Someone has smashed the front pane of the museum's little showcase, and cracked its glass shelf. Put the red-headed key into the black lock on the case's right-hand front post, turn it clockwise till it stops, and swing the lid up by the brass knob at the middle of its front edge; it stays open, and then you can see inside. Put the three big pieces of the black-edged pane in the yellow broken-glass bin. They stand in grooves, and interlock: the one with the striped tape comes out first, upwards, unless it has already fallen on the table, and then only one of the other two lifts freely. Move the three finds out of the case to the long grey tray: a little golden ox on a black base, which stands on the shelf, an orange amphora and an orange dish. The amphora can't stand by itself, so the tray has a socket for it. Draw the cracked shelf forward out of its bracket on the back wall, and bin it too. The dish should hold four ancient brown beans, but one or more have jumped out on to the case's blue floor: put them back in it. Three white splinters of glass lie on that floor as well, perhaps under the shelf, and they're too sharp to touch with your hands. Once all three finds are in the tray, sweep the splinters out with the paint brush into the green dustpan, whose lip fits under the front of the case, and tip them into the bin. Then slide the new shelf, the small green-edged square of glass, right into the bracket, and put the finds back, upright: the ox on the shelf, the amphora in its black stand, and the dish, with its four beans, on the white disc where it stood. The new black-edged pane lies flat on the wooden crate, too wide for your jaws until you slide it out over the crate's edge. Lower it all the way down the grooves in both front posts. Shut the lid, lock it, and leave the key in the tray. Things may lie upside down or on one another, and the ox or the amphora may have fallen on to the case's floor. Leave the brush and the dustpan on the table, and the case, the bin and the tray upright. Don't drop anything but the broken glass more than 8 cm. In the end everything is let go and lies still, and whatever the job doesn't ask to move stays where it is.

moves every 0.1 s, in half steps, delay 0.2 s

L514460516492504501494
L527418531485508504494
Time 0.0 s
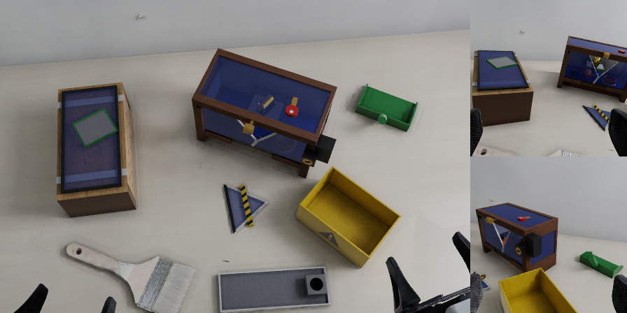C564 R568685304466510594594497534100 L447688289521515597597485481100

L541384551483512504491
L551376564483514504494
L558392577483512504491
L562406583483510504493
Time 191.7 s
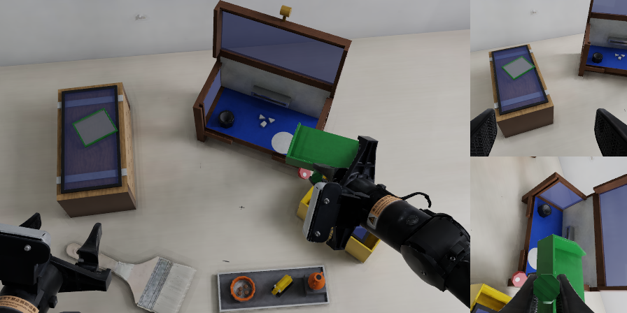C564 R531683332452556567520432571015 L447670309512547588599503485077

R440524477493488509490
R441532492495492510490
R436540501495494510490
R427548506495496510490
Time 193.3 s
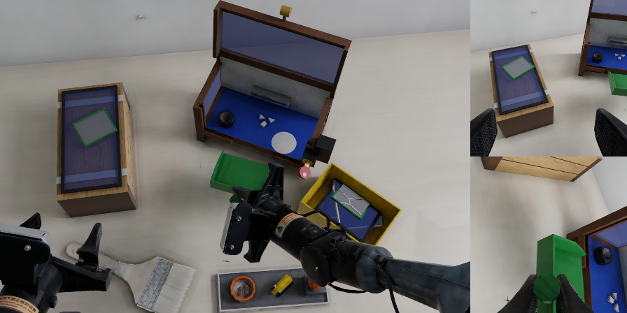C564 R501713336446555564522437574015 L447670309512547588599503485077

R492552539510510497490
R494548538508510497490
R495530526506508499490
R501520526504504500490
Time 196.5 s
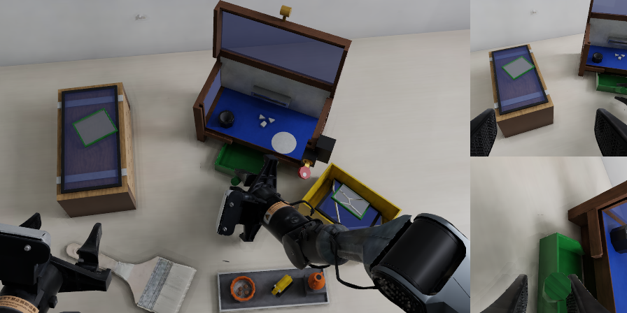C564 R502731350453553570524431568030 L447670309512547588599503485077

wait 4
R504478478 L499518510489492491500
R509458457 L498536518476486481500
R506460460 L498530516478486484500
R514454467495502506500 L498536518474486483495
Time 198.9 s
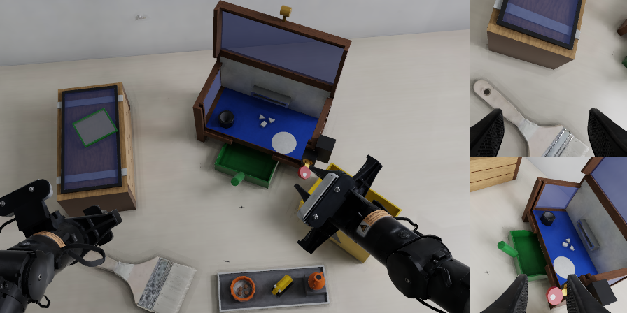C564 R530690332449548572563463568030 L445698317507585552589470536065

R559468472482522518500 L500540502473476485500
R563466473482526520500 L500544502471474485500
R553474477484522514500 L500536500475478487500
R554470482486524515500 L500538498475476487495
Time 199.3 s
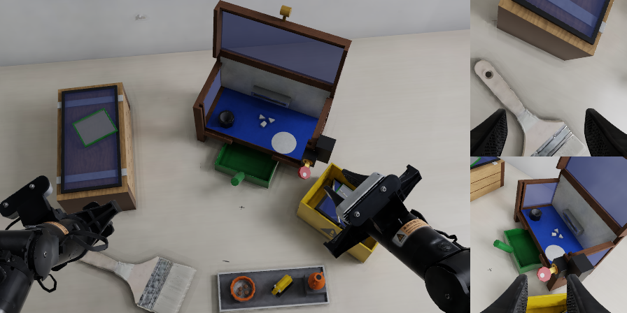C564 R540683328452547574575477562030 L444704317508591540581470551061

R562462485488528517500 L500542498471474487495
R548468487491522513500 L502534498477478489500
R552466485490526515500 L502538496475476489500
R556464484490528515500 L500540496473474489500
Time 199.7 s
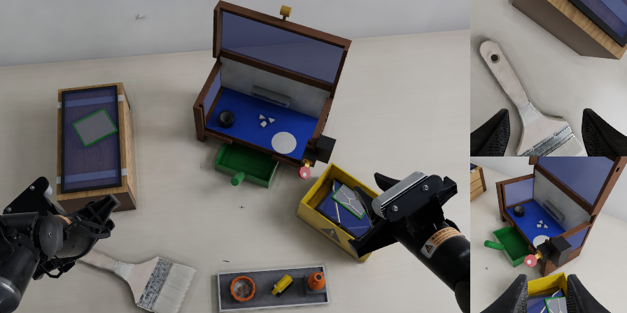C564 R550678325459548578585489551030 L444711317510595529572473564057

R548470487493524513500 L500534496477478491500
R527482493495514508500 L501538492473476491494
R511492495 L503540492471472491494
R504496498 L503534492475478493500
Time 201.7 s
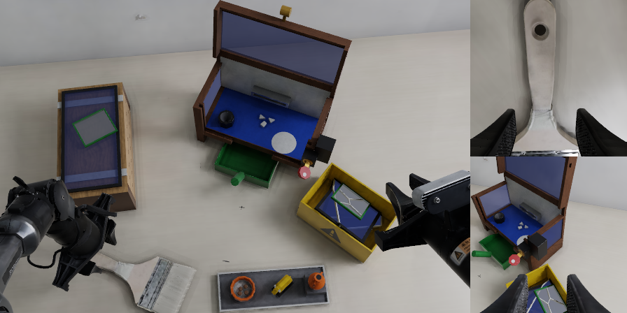C564 R559672323468548581593499537030 L444729314516599495537499593047

hold
hold
hold
L502516498
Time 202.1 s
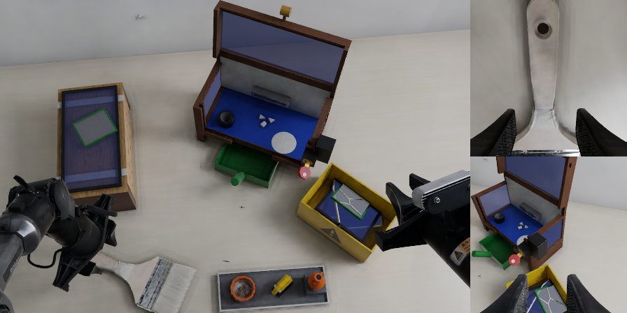C564 R559672323468548581593499537030 L444729313516598493537500593047

L504528498
L504536498
L504536498
L506528497
L506522497
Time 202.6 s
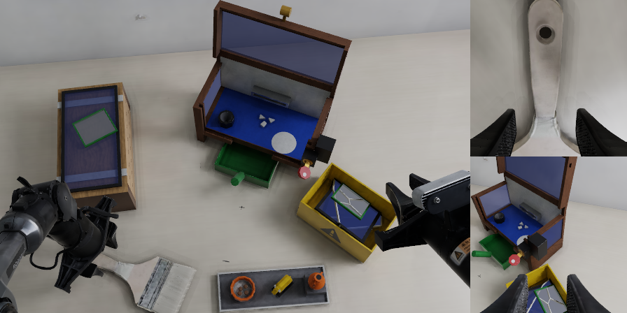C564 R559672323468548581593499537030 L444733313516598493536501593047

L506520497
L507522495
L507524495
L505524494
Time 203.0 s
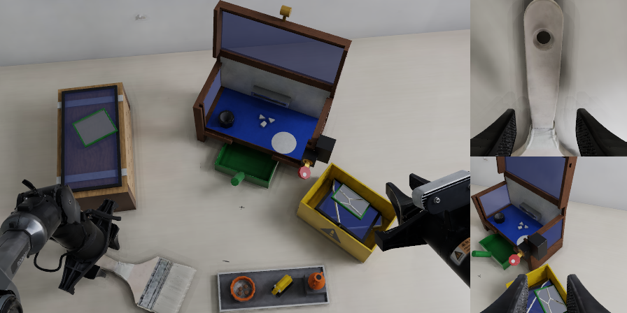C564 R559672323468548581593499537030 L444736313516598493535501594047

L504518496
L504512496
L504506496
L505506494
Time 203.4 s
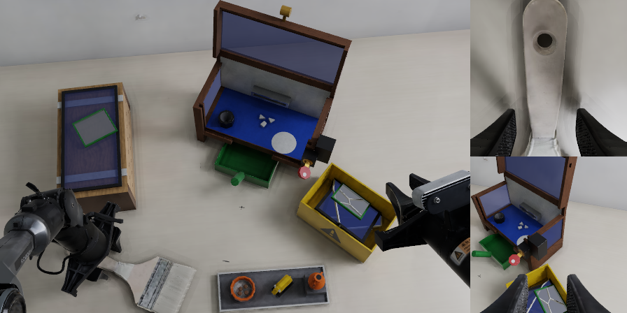C564 R559672323468548581593499537030 L444739313516598493535501594047

L505506494
L502504496
hold
L500500498500500500460
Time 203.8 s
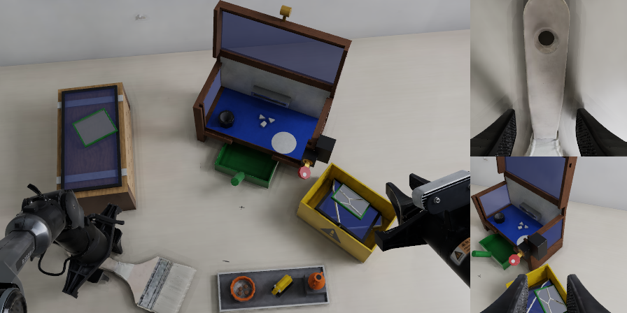C564 R559672323468548581593499537030 L445739313516598493536501593047

L500500498500500500460
L500500500500500500469
L500500500500500500479
L500500500500500500479
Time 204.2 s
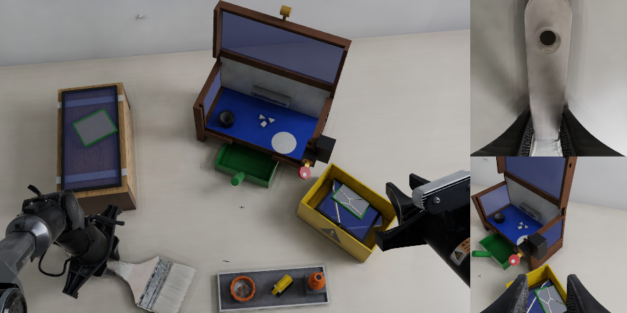C564 R559672323468548581593499537030 L445739313516598493537501593023

L500500500500500500479
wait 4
L500470500
L500442498
L503412494510506499490
L505394490518512500490
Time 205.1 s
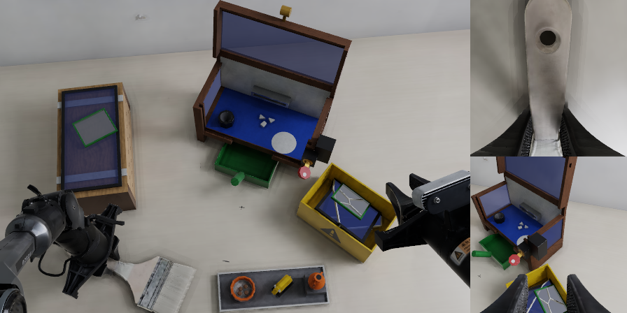C564 R559672323468548581593499537030 L445738312516598493537501593023

L511402495528520501490
L515418496532526501490
L515436506536530504490
L518444518540530504490
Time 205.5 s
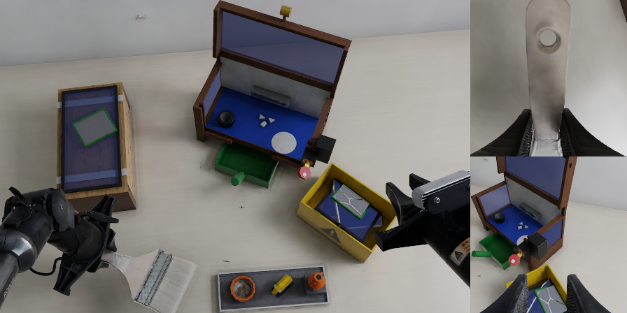C564 R559672323468548581593499537030 L447723312518598503542489590023

L521448532542530506490
L522448541544530507490
L523446547544530507490
L525444549546530507490
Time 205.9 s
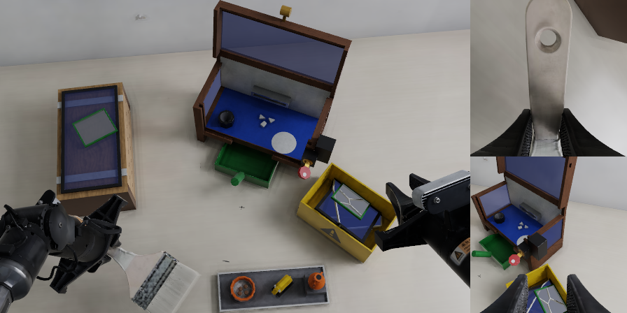C564 R559672323468548581593499537030 L451715314518597519557474578023

L529442551546528507490
L530440554546528507490
L532438556545526509490
L534436558547526509490
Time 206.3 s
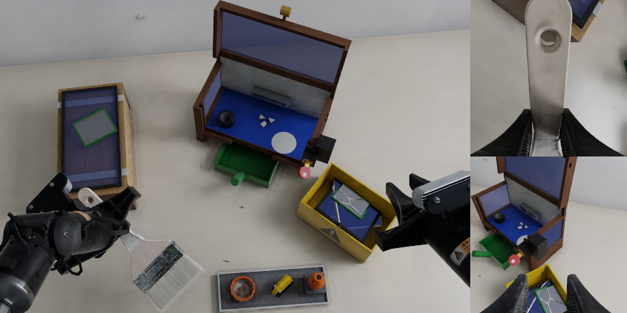C564 R559672323468548581593499537030 L455707321519591538570461559023

L538432562549526509490
L539428567551526512490
L543424569551524512490
L545418571551522510490
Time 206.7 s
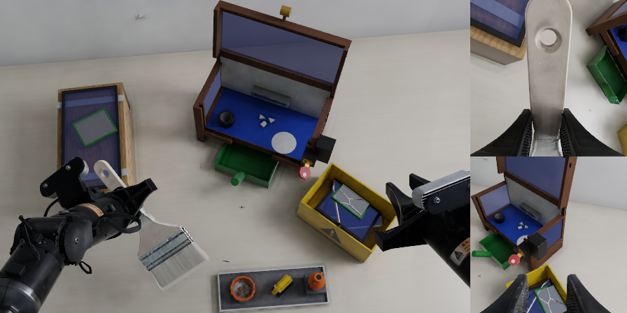C564 R559672323468548581593499537030 L461701329521582553580454538023

L547418571551522512490
L547420571553522514490
L551422572553520514490
L553420572555520514490
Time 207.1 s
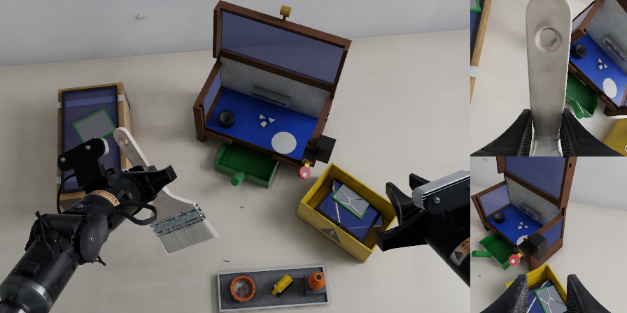C564 R559672323468548581593499537030 L469691338525568569587453515023

L559420571555516512490
L561418571555516514490
L561422567555514514490
L564424563555512514490
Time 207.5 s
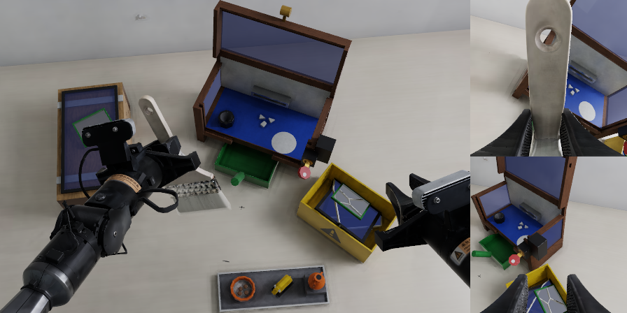C564 R559672323468548581593499537030 L478683348529551581591458494023

L545438547541508508490
L547440545539506508490
L555440548543506509490
L546446539537504508490
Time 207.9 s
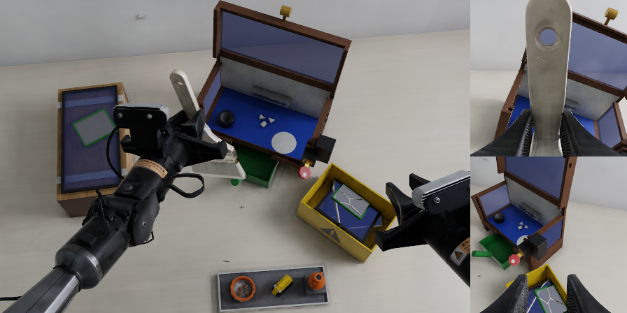C564 R559672323468548581593499537030 L487677357533535588593469478023

L550450540540504506490
L558454542544502507490
L570464546549502509490
L570472542547502509490
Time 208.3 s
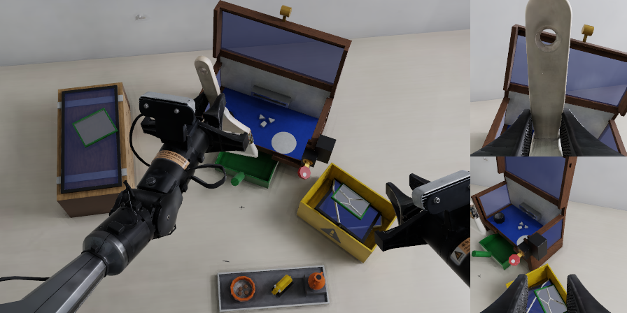C564 R559672323468548581593499537030 L496674363534521592593480470023

L551474532538500506490
L538480524530500501490
L530480521524500501490
L526482519522500498490
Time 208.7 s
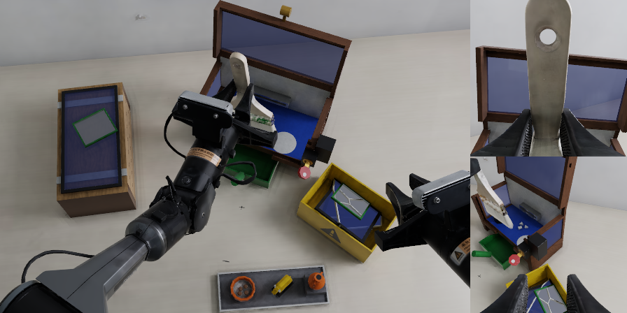C564 R559672323468548581593499537030 L506676369535506593593492465023

L525482515518500500490
L521480512518500500490
L519476510516500498490
L515474510516500498490
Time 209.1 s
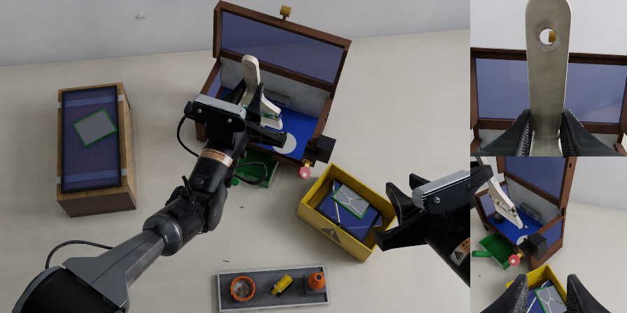C564 R559672323468548581593499537030 L510679371535501594594497465023

L515474510514500498490
L515474510514500498490
L513474509514500498490
L509470507513500495490
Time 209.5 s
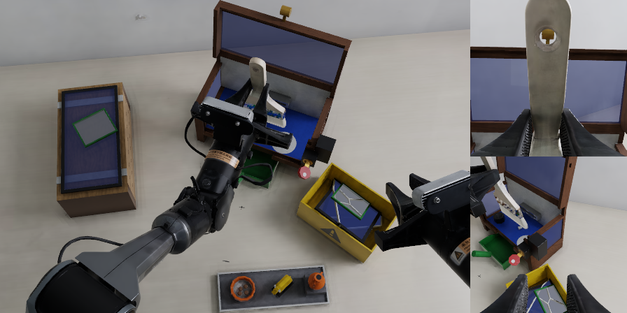C564 R559672323468548581593499537030 L512681372535499593593499465023

L506468505511500495490
L504464502511500495490
L504464502511500495490
L502464502511500495490
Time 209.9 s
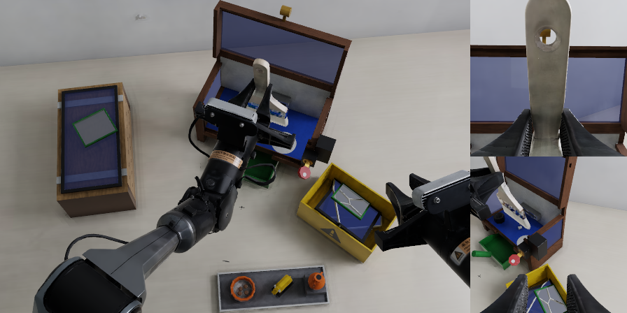C564 R559672323468548581593499537030 L513682373536498593593500464023

L502466504511500495490
L502472502508500497490
L502482502
L500492500
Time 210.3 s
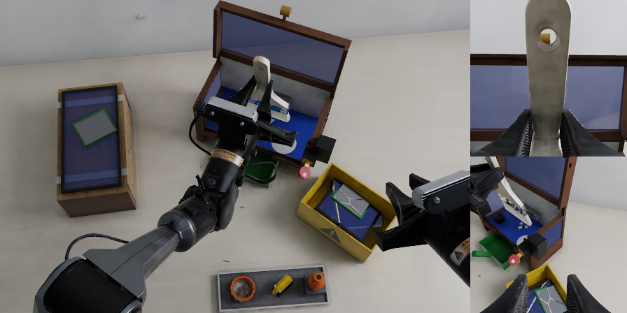C564 R559672323468548581593499537030 L514680373535494593594500465023

L500496500
hold
hold
hold
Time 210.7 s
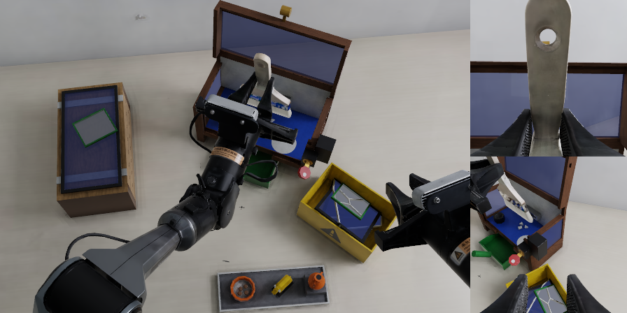C564 R559672323468548581593499537030 L514678373535493593594500465023

hold
L503512512
L504528523500498500490
L507540529
L507548529
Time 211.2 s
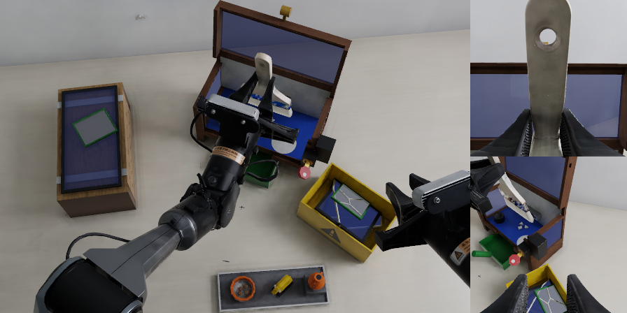C564 R559672323468548581593499537030 L515678374536492593593500464023

L504538523
L498532516
L497526514
L497522512
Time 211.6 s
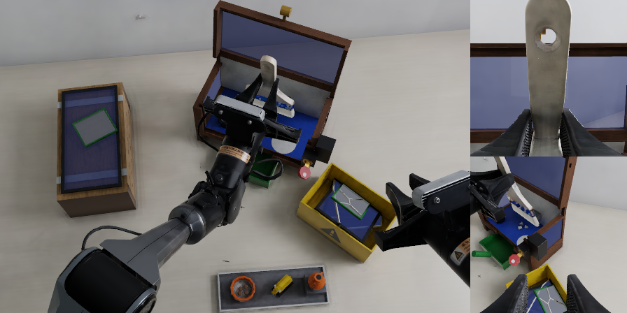C564 R559672323468548581593499537030 L517685377536493593593501464023

L497522512
L495518508
L495518508
L495520508
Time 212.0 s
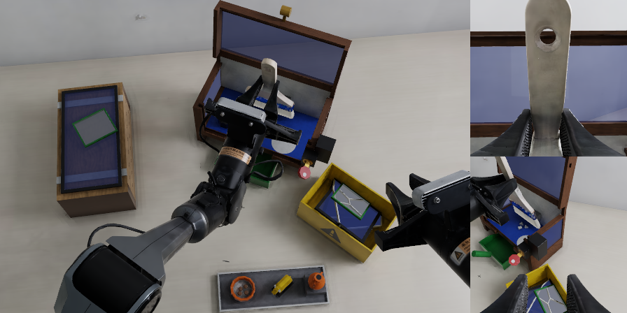C564 R559672323468548581593499537030 L517688379536492593593502464023

L495520510
L495516508
L493510507
L493506505
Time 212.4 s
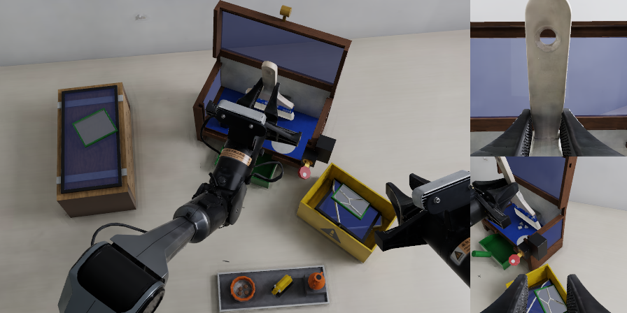C564 R559672323468548581593499537030 L517690379536492593593502464023

L493506505
L493506505
L493506505
L496506504
L498504502
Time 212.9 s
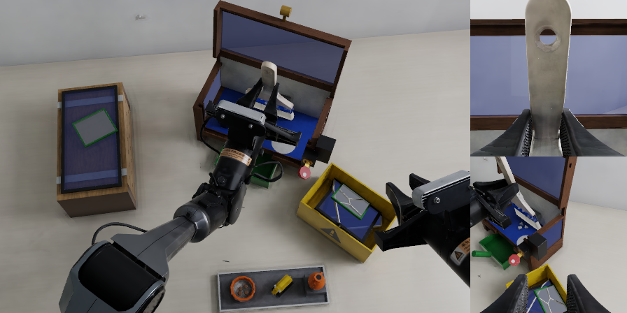C564 R559672323468548581593499537030 L517691379535492593594501465023

L498504500
L498504500
L500504500
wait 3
L500506500500498502490
L502510498
L502508498
L504508498
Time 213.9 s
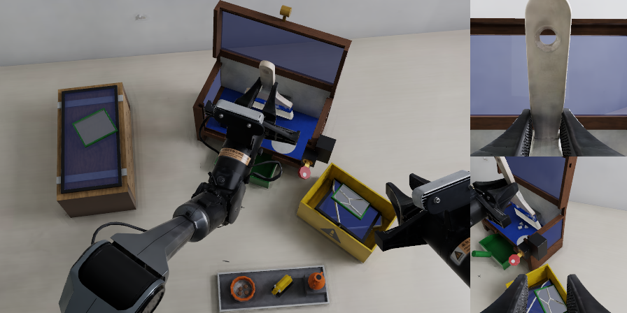C564 R559672323468548581593499537030 L516691380535492593594501465023

L502508498
L502508498
L502508498
L502508498
L502506498
L502506500
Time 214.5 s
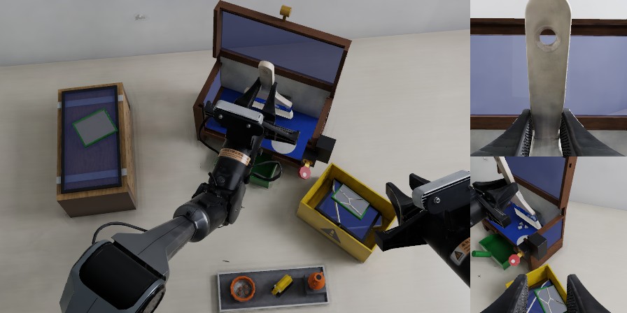C564 R559672323468548581593499537030 L516691380534491593594500465023

L500506500
L500506500
L500506500
L500506500
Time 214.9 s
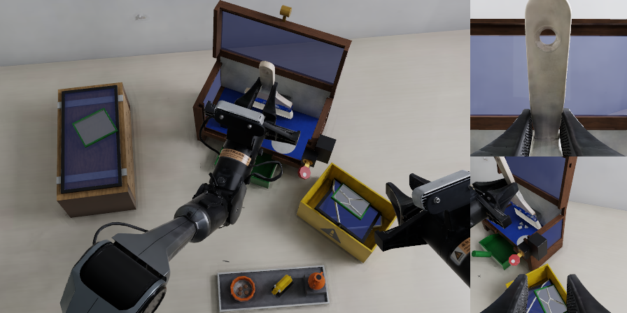C564 R559672323468548581593499537030 L516691380534491594594501466023

L502506500
L502506500
L500506500
L500506500
L500504500
L500504500
L500504500
L502504500
L502504500
L500504500
hold
L500504500
L502504500
L499502490494500503490
L494502479487500505490
L489502471481500508490
L488502464481502508490
L490502463483502506490
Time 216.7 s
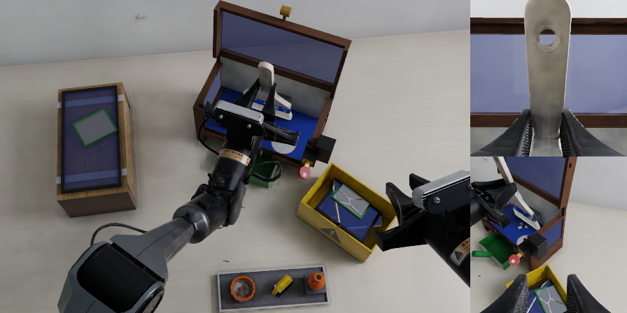C564 R559672323468548581593499537030 L515691379534495594594501466023

L490502461485502504490
L490502461490502503490
L490500459494502501490
L490500459
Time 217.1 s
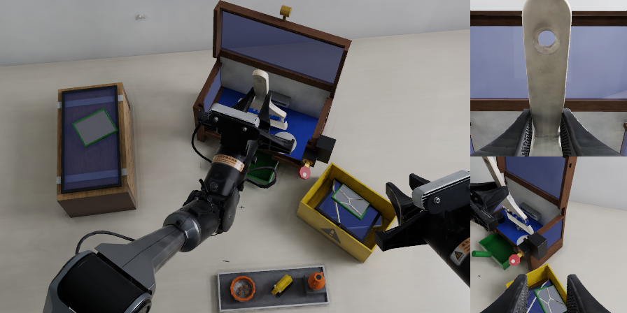C564 R559672323468548581593499537030 L513691374534503594594501466023

L489500457
L488500459
L488500459
L488498459
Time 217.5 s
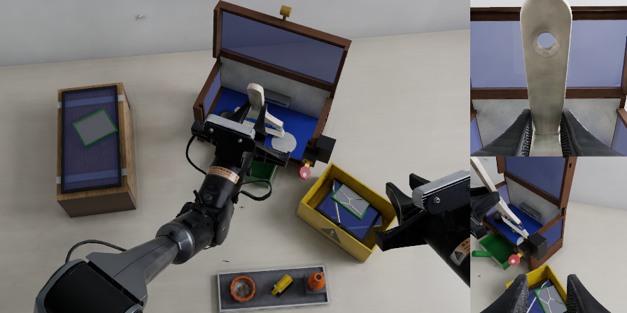C564 R559672323468548581593499537030 L511691368534506594594502466023

L488498459
L488496459
L486496458
L486494458
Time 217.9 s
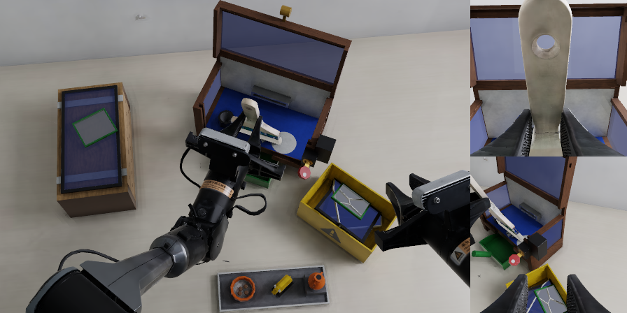C564 R559672323468548581593499537030 L509692363534506594594503465023

L486494460
L491478471
L494460483
L495446489
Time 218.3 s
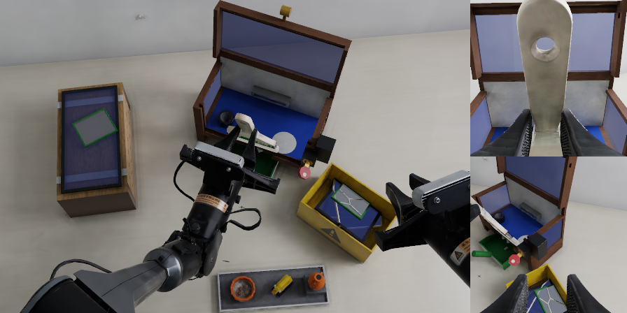C564 R559672323468548581593499537030 L507693357534507594594503465023

L494430495505498494490
L494434497507498493490
L496442500509498493490
L498448500511498491490
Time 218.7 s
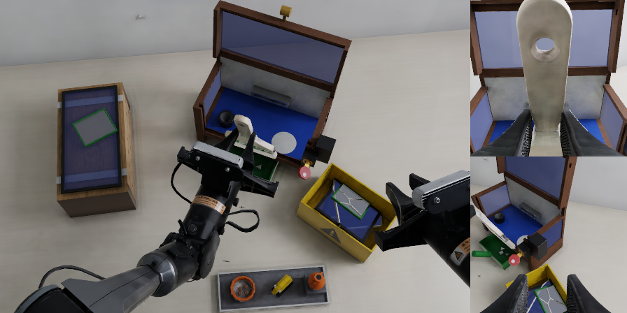C564 R559672323468548581593499537030 L506691355535512593594503465023

L500448502511498489490
L500446502513498489490
L500446502513498489490
L500454502511498491490
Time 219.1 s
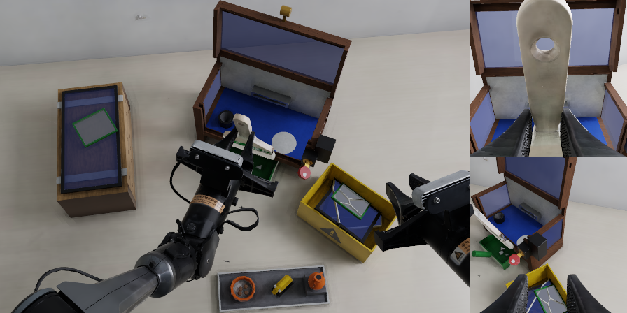C564 R559672323468548581593499537030 L506691355534513593594504465023

L500466500509500493490
L500484500505500494490
L500494500
hold
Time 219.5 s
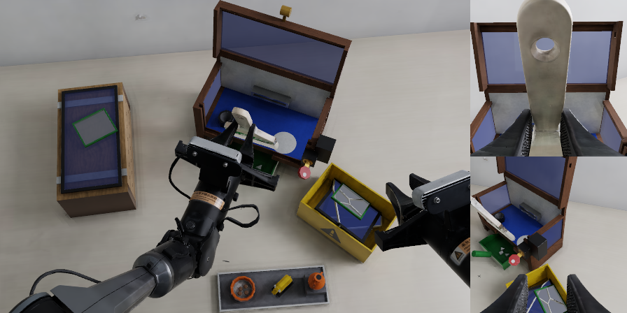C564 R559672323468548581593499537030 L506685356534507594594502466023

hold
hold
L490482501492500497490
L478462502485498494490
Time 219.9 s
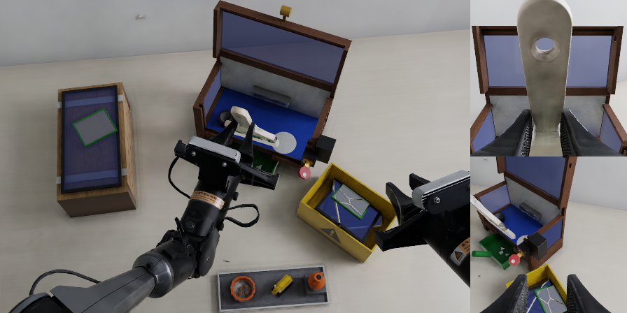C564 R559672323468548581593499537030 L506684356534506594594501466023

L460470502471496487490
L441488504462494482490
L432510499456492479490
L432520493452492479490
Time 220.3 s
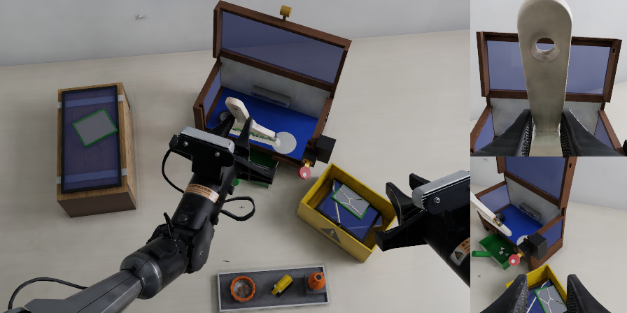C564 R559672323468548581593499537030 L504678355534512593594494466023

L437524485454492481490
L442528480456494481490
L446532474458492481490
L447534470458492481490
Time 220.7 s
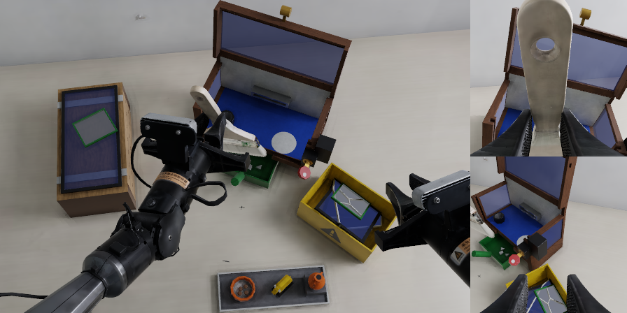C564 R559672323468548581593499537030 L493678355532528590593476474023

L447538466456492483490
L446542462454490481490
L446546456452488481490
L447550452450486479490
